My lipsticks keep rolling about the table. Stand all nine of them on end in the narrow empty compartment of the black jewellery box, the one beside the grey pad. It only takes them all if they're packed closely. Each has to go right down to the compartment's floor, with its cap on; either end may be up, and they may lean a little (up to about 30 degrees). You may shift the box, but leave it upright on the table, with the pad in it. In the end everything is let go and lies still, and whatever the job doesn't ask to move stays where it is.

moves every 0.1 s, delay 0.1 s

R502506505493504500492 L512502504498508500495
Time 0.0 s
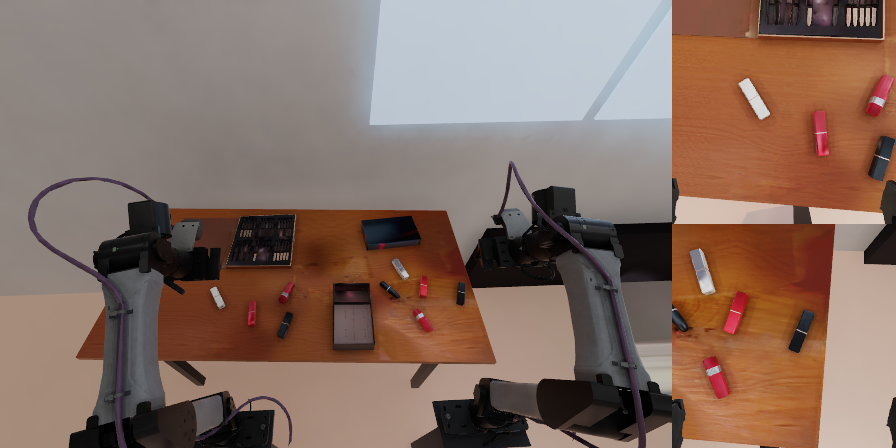C548 R599649355497589546600500507090 L421650348498587549600500503090

R505513511486507499492 L525504507496516500495
R508525516481510499488 L536508510495522500492
R508535515480511499492 L542510511495524500495
R507531507483510500500 L535507508497519500500
R507529507486509500493 L535509508497518500495
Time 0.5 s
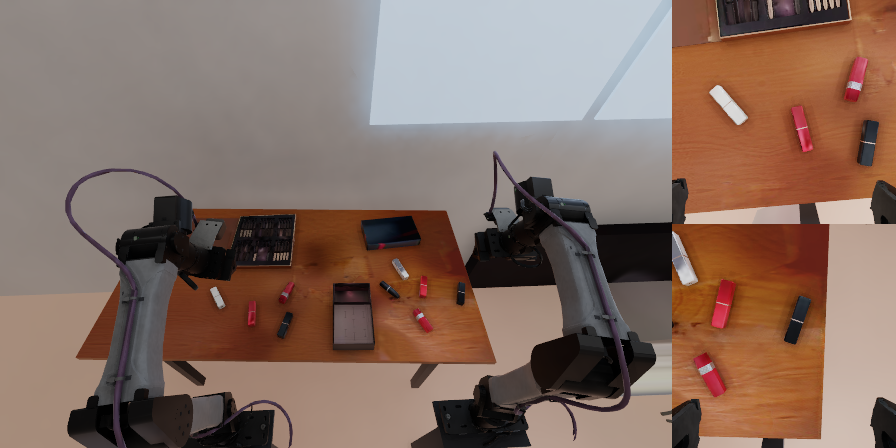C548 R602660363500596527600501498075 L433654352507590543598501481081

R506530508487508500493 L536511510497517499494
R506533511487508500500 L538514511497517499500
R507537512487508500493 L539517513497517500495
R507538513487508500493 L540518513497517500495
R507539513488508500500 L541520513497517500500
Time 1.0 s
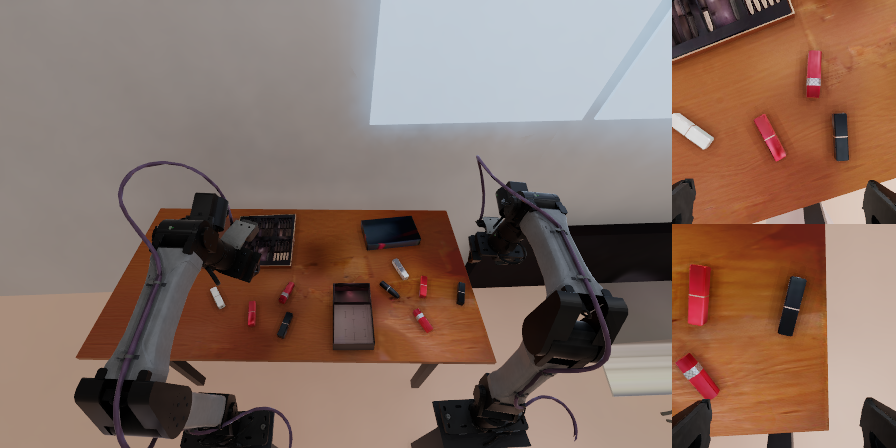C548 R604674368500599510599501489063 L447659355515592536592501460072

R507540512488508501493 L540521514497516500495
R506539512488508501493 L540522513497515501495
R506539511488508501500 L540522514498515501500
R506525508491506501500 L528515510499511500500
R506525506491507501492 L527515510499511500495
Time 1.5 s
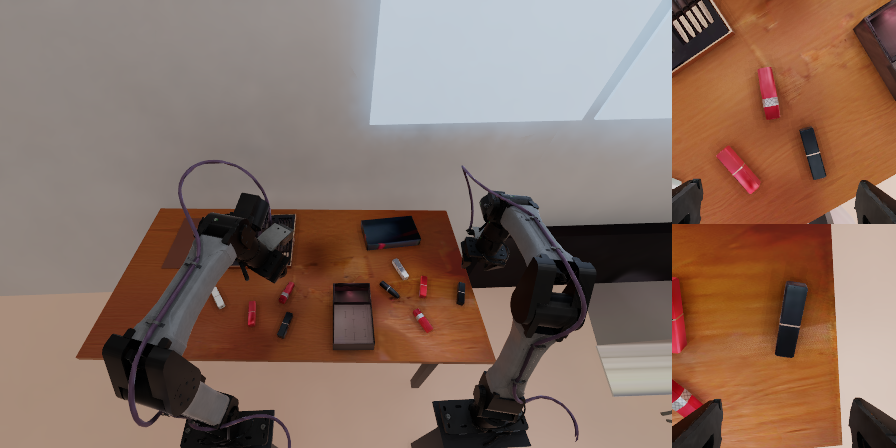C548 R606692373498600495598501482056 L463668360520594528582500442067

R506526506490507501492 L530517510499512501495
R505533506487508502500 L537522512498514501500
R504528502489506502500 L530516510498512501500
R502525498487507503492 L528514512499512500495
R501522497487507503492 L531511513501513500495
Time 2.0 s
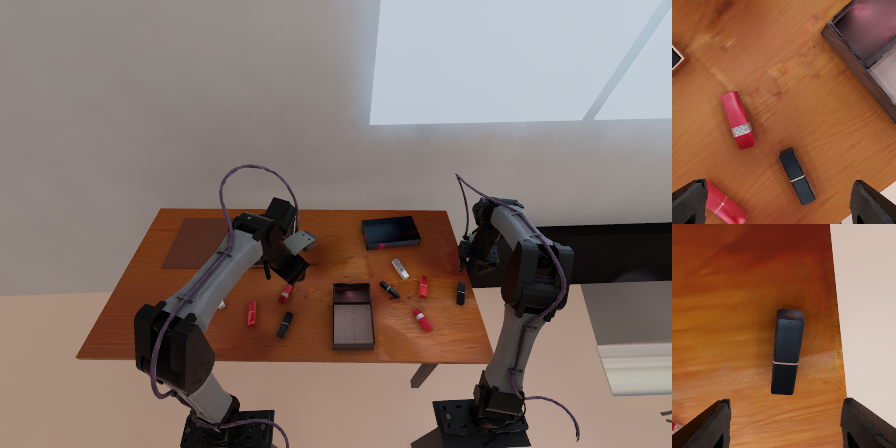C548 R608704377496599484597500476045 L474676362520596520573499431061

R501526497485508504500 L538515515500515500500
R499521491485507504500 L532512510500512500500
R498511487488505503500 L531514510500512500495
R498499487492504503500 L531514510500513500495
R497495489494503502500 L537518513499516501500
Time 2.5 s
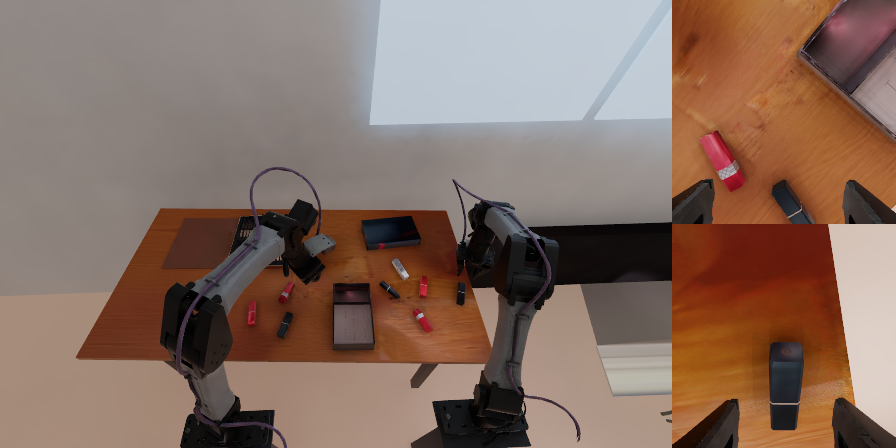C548 R609712379493597476595499470041 L485683366521596517562500421055

R498495490494502502500 L530514510499513500500
R498496490495502502500 L529516508499514501495
R498497491495501502500 L530516508498515501495
R498500491495501501500 L534518510498517501500
R499501494497500501500 L537525507497520502494
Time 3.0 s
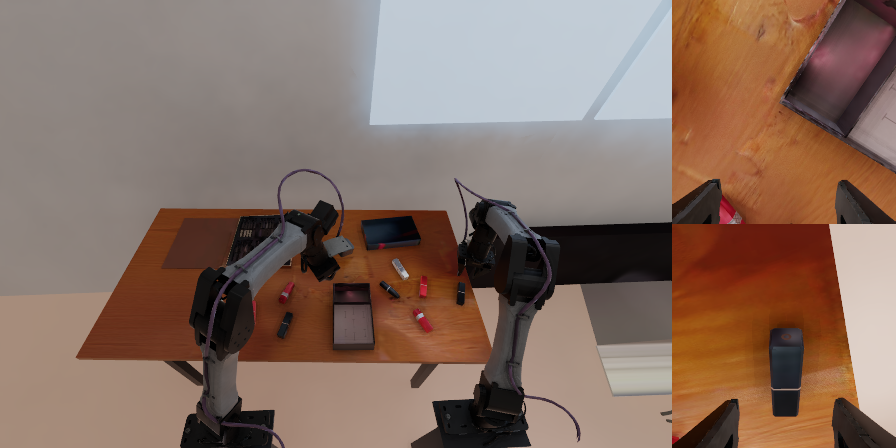C548 R608710377492596473595499468041 L498691372521597513547502412050

R499502497 L533527502496521503494
R500502500 L529523501496519503500
L523519500496518503494
L518516499496517503494
L514515497496516503500
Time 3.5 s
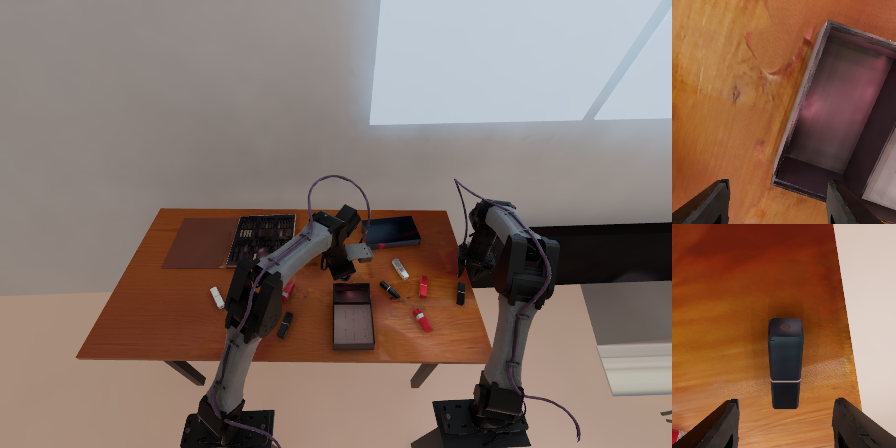C548 R608710376491595472595499468041 L509700375519598507526502404040

L511514495496514503500
L508512493495512503500
L507510493496511503495
L505510494496511503495
L504511494496512503500
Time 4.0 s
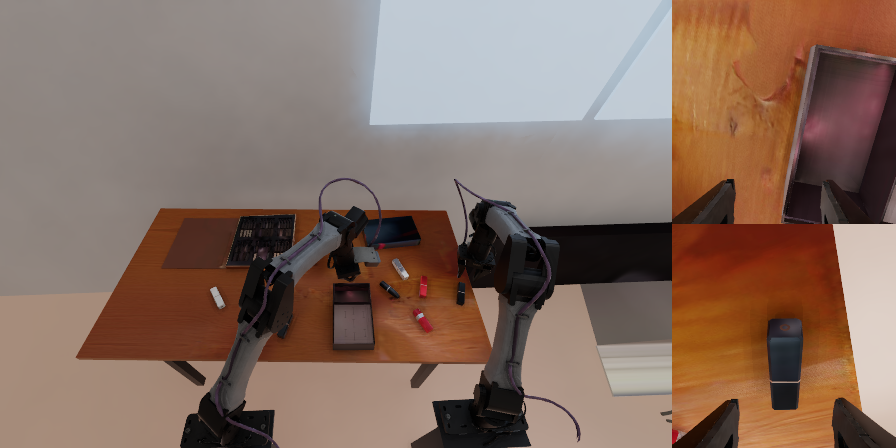C548 R608711376491595472595499468041 L513703376517598505513503401035

L503513494496513503500
L503513494496513504500
L502511493496510503500
L502507493496507503500
L500505492496504502500
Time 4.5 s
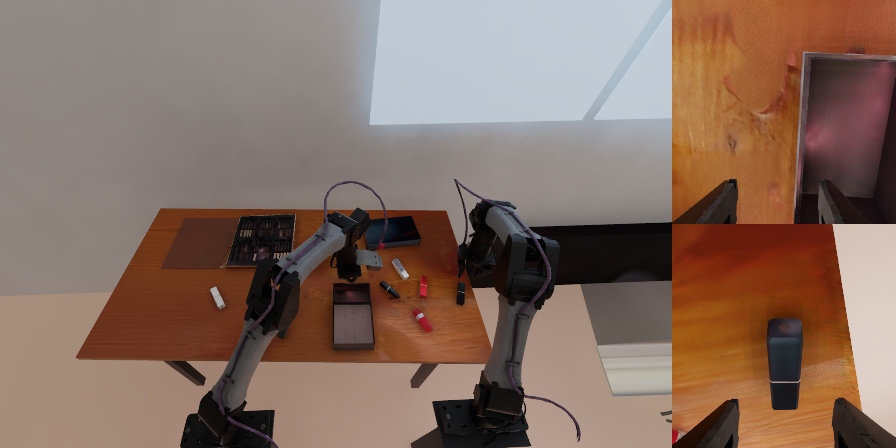C548 R608711376491595472595499468041 L514706376515599502502502400035

L500504493497503502500
L499505493496502502500
L499505493496502502500
L499504494497502501500
L500503495
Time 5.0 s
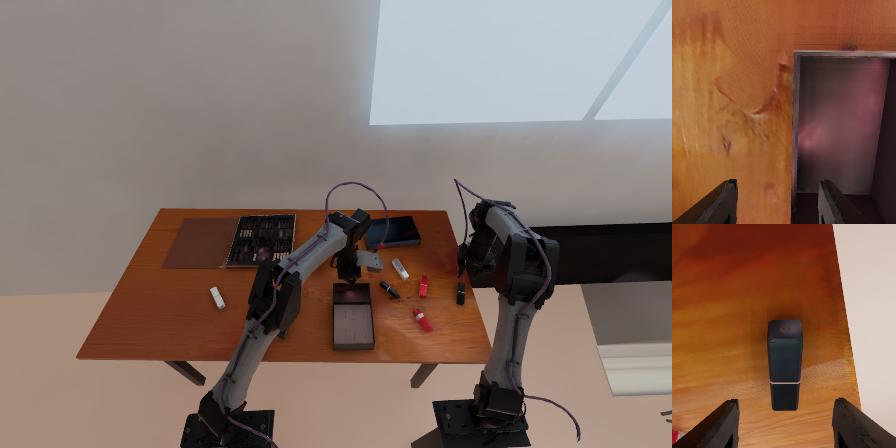C548 R608711376491596472595500468041 L514707375514599500499500400035

L500501497
L500501497
L500501498
L500501498
hold
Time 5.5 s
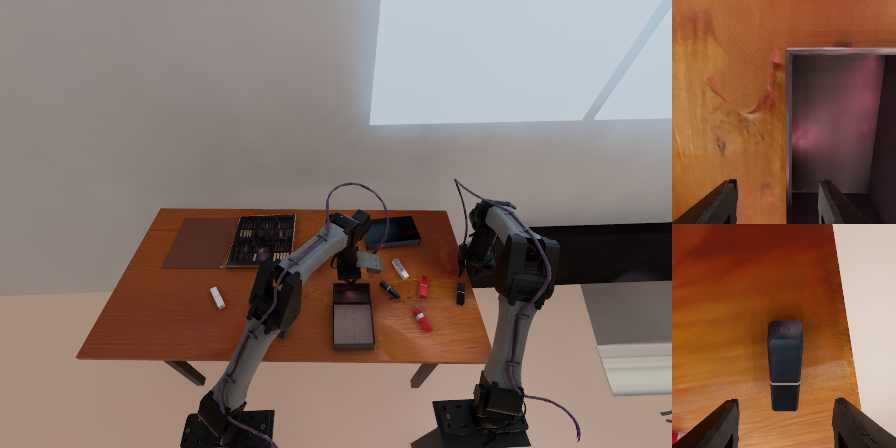C548 R608711376491596472595500468041 L514707375514599499498500400035

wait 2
L501498501
L501498501
L501498501
R499507497495500501500 L501508500
R498514495491500502500 L502519499
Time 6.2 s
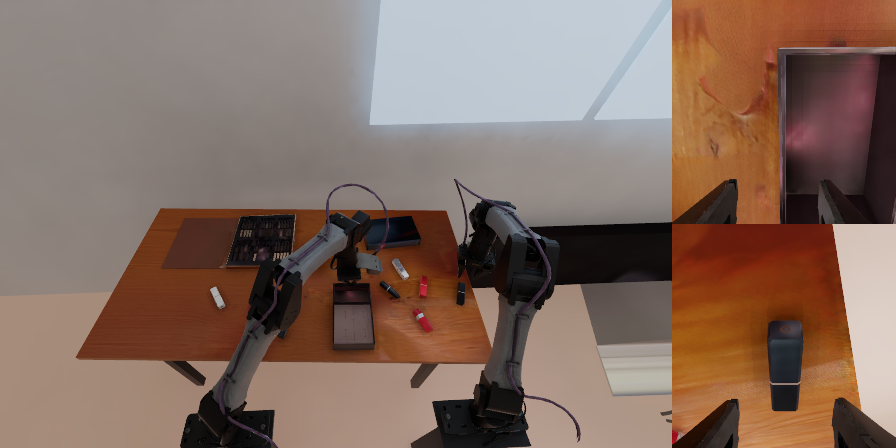C548 R608711376491596472595500468041 L514709374513599498498498400035

R498526494488500503500 L502527499
R498532494487500504500 L505526503503499499500
R498524495491500503500 L507513507504499497485
R498514498495501502500 L507503509504499497485
R498503500 L505498508504499498472
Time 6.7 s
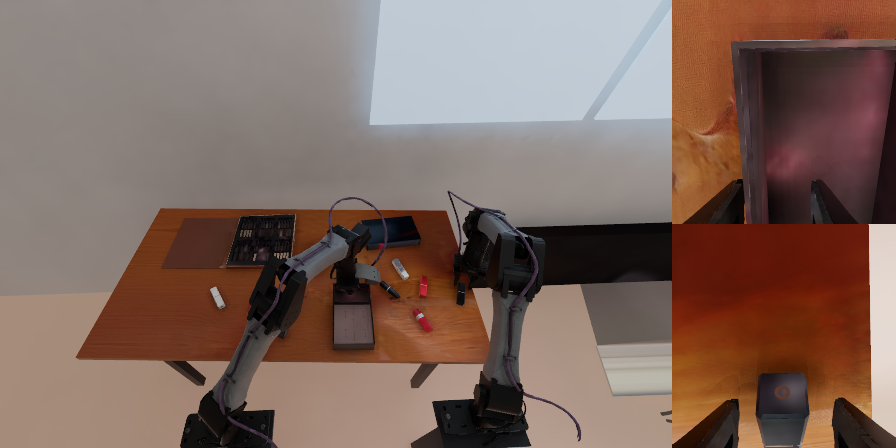C548 R608723374488590459595498469041 L514719373512599497498497400021

R498500501 L503498505502499499479
L502498503502499499494
L501498502
L500498502
L500498501
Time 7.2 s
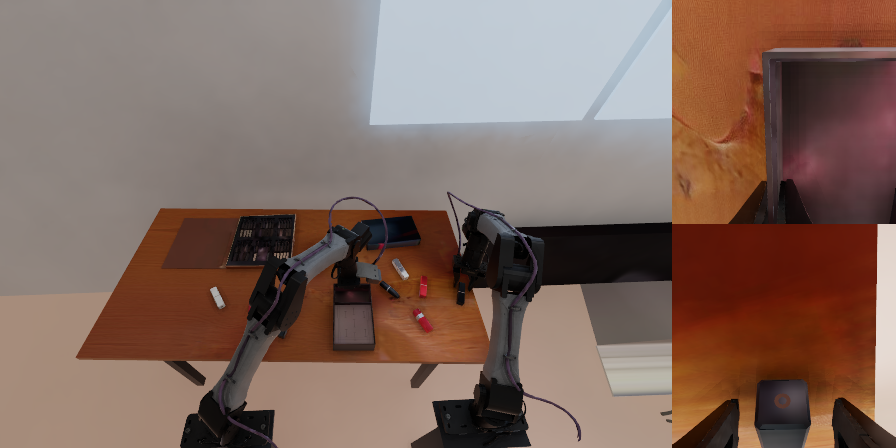C548 R608723374488590459595498468041 L514719374513599498498498400003

L494498500500491500498
L489498498500483500498
L484498496500477500498
L482498493499473501498
L480498493499471501498
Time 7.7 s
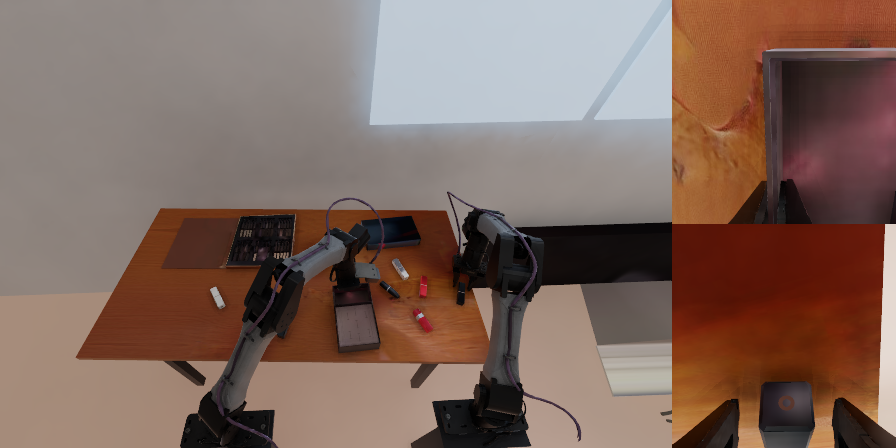C548 R608723375487590459595499468041 L512719372515599502514500401003

L479498493499470501498
L478497492499469501498
L478497492499469502498
L478497491499469502498
L478497490500469502498
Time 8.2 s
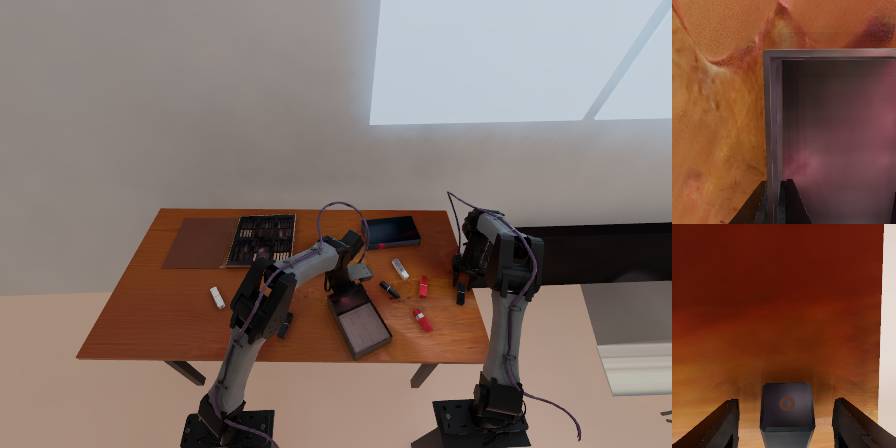C548 R608723375487591459595499468041 L507719368514599506546498411003

L479497488500469502498
L480497487500469502498
L483497486500469502498
L484497484500469502498
L487496482500469502498
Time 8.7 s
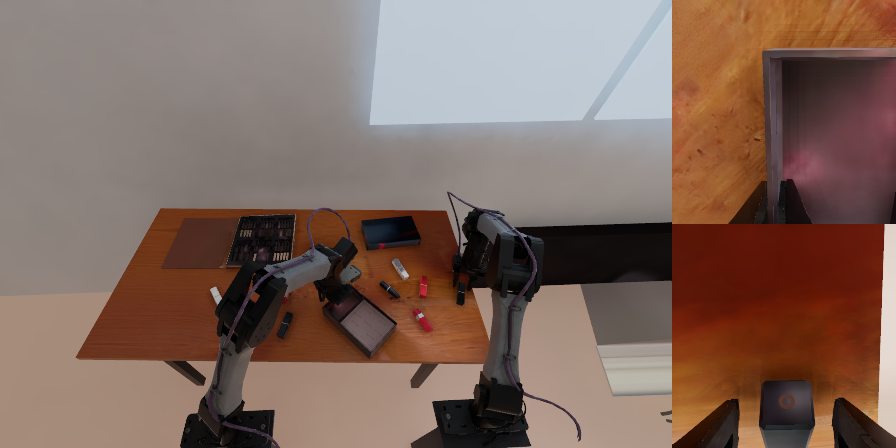C548 R608723375487590459595499468041 L500719363510599509575499434003

L489496481501470502498
L491496480501470501498
L491496480501470501498
L493496482501471501498
L495496484501473501498
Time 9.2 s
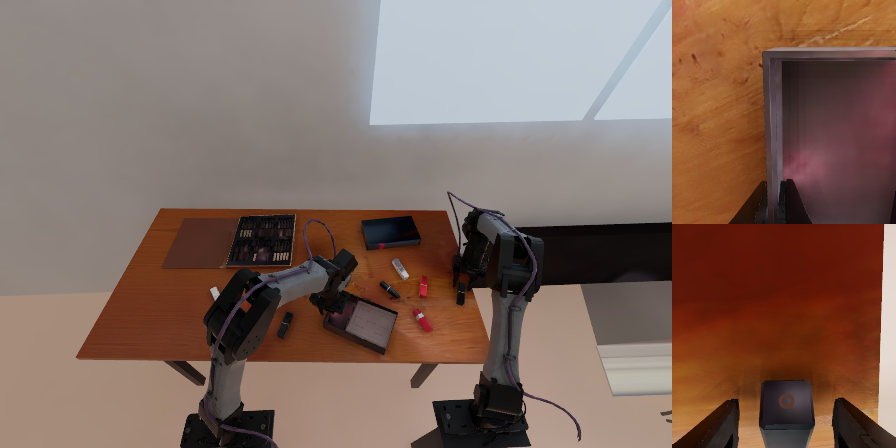C548 R608723375487590459595499468041 L497719354506599512593499463003

L496495486501477501498
L497495491501484501498
L497495493501487501498
L496495493501488501498
L496495491501487501498
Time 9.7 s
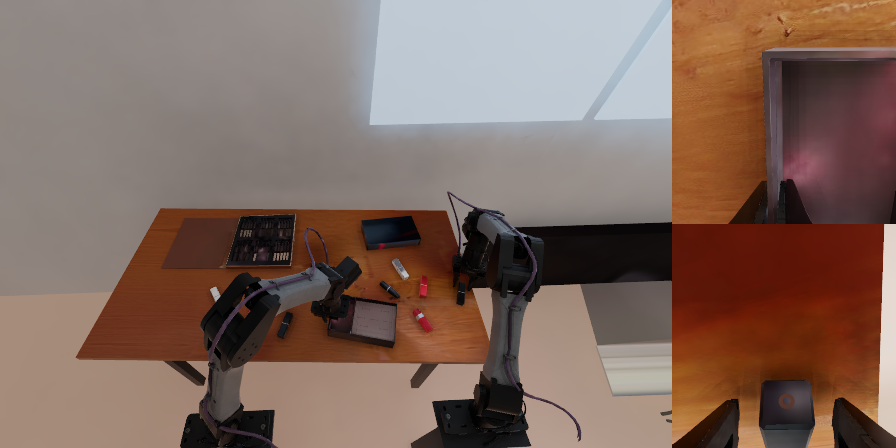C548 R608723375487590459595499468041 L497719350503599513598499482003

L497495490501487501498
L497495490501488501498
L497495493501491501498
L497495496501494501498
L497495499501496501498
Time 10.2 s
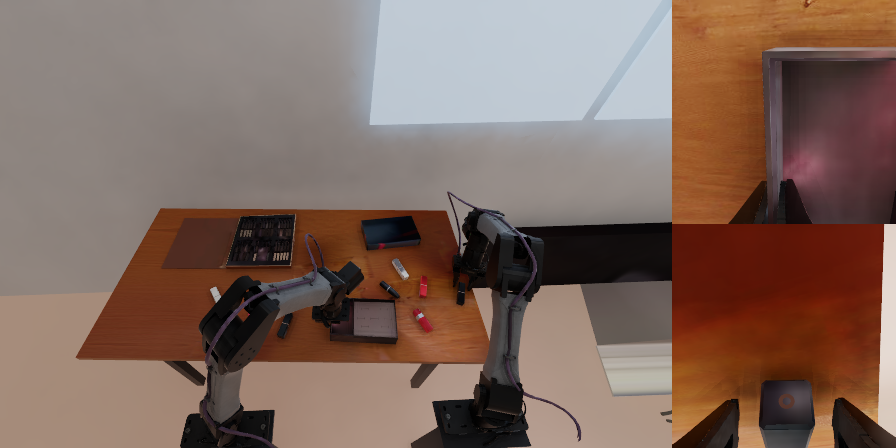C548 R608723375487590459595499468041 L497719347501599513600500494003

L497495499
L496495499
L496495500
L497495500
L498495501
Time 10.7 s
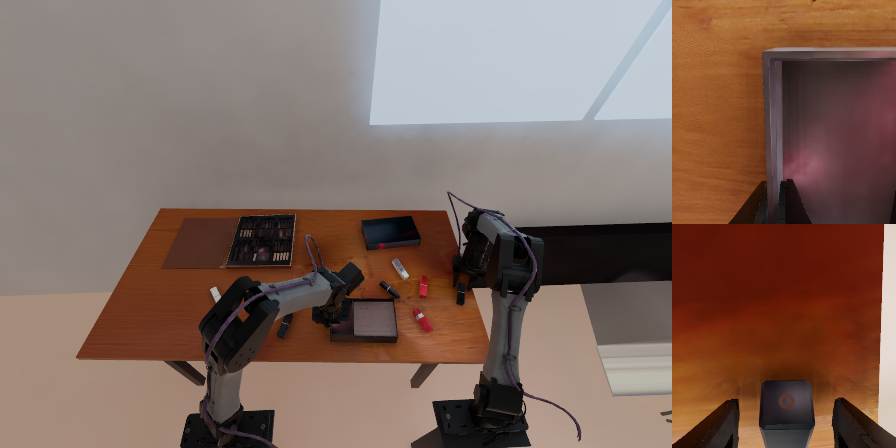C548 R608723375487590459595499468041 L496719346501599513600500496003

L499496502
L500497503
L501498504
L501499504
L501499503
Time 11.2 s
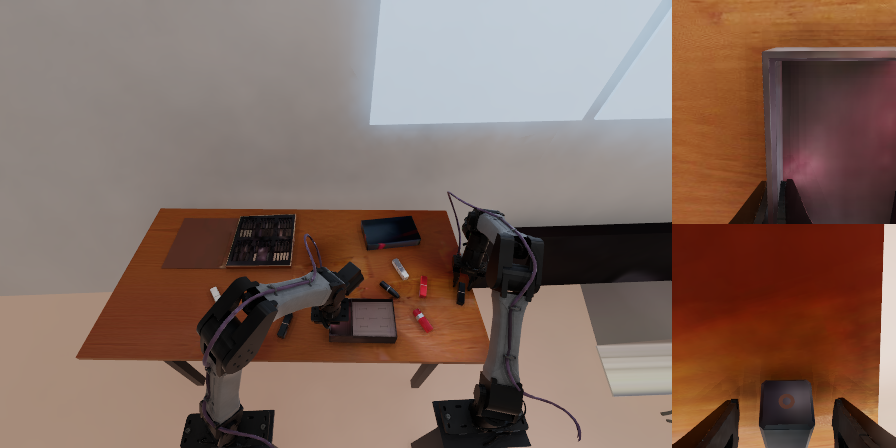C548 R608723375487590459595499468041 L496718346500599513600501496003

L501499502
L501499501
hold
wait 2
R501500500501499500460 L501500501500501500524
R501500500501499500460 L501500501500501500524
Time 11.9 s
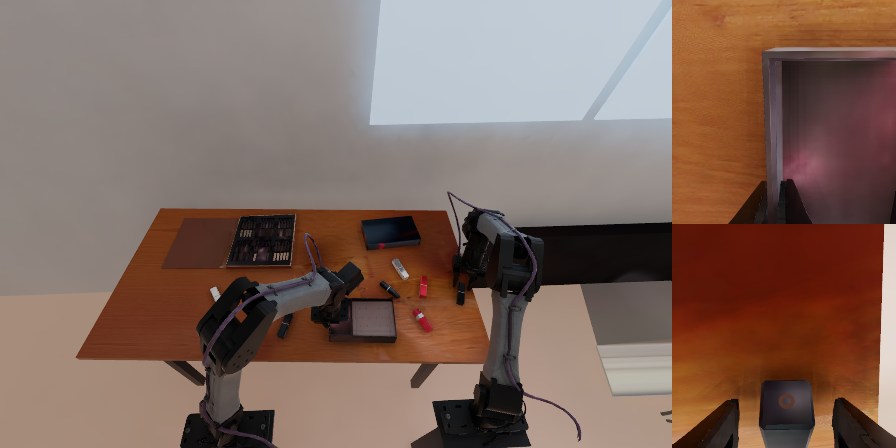C548 R608723375487590459595499468020 L496718346500599513600501496009

R500500500500499500482 L501500501500501500517
R500500500500500500482
R500500500501500500482
hold
R497483499508498498490 L500488500
R493465498515497496490 L500475500
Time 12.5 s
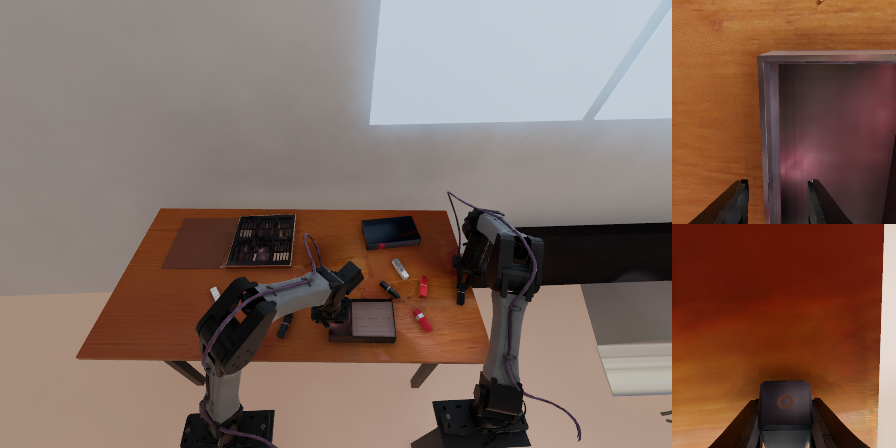C548 R607723374487590459595499468020 L496717346500599514600500496025

R484451495522496494490 L500462500
R477441500528495493490 L498456497
R471448500528495493490 L486462504495503502500
R469461500525497494490 L474472510491506503500
R473474499520499495490 L468482513488508504500
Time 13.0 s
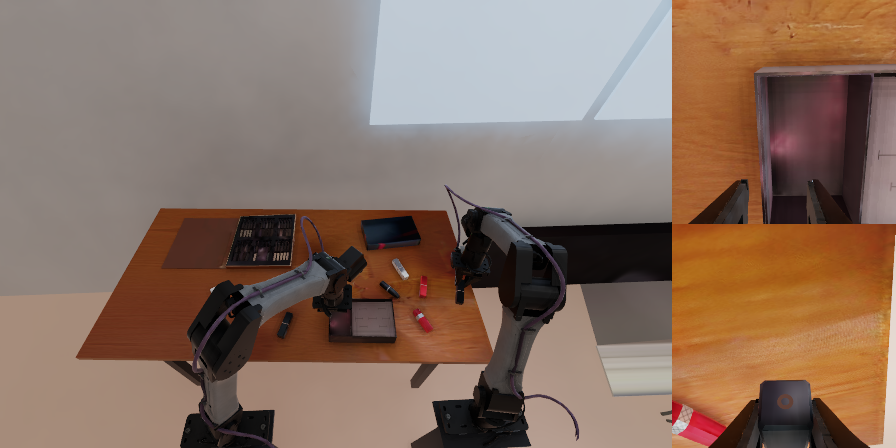C548 R597704368495598482597500475020 L497701351504599516600497493025

R473479497519500495490 L462492516486509504506
R471478496520501495490 L464501516485511504506
R469475496521501496490 L467509515484512504500
R467475497521501496490 L467514516484512504500
R466477497521502497490 L468515516484512503500
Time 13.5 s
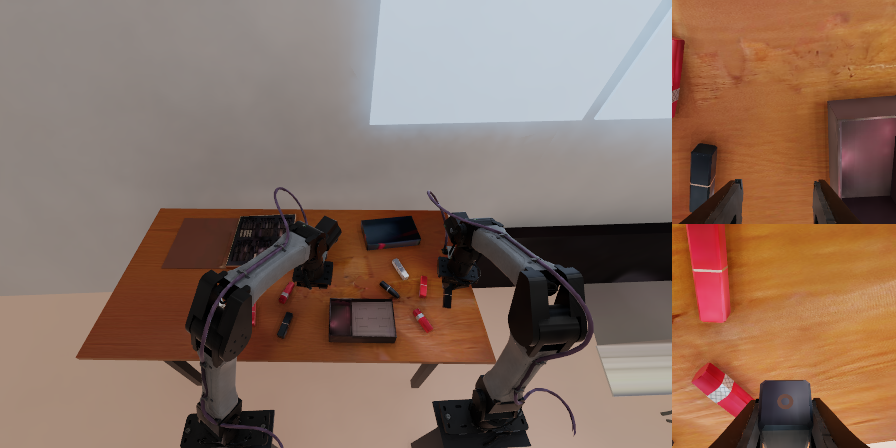C548 R584697361501600499598499480020 L483696363501600507599500486031

R466480494520502497490 L468515517485512503500
R466481494519502497490 L469519516485512503506
R466481494520503498490 L470523516485512503506
R466481495520504498490 L471526515484512502500
R465482494520504499490 L474532510483512503500
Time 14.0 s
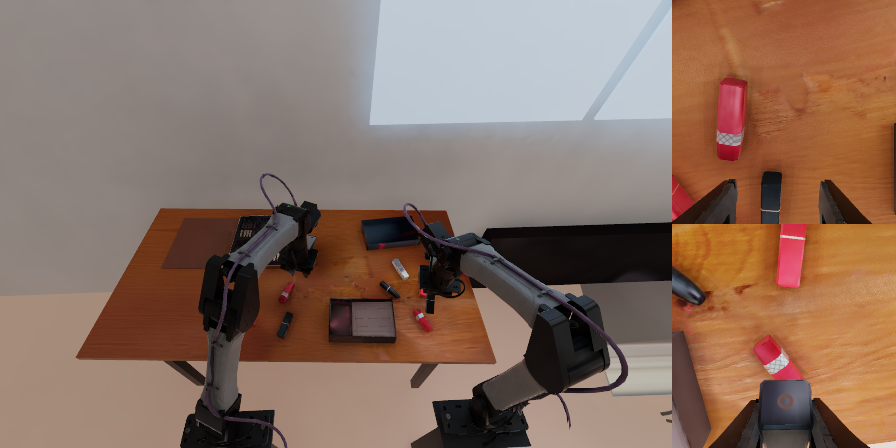C548 R568692354505599516599498485020 L471699375497600496597502474036

R464482494521504499490 L478536506483512503500
R465483494521504500490 L481539501483513503500
R465484494521505500490 L488530497486509503500
R464483495521505501490 L492520493489506502500
R464484496521505501490 L494511491492503501500
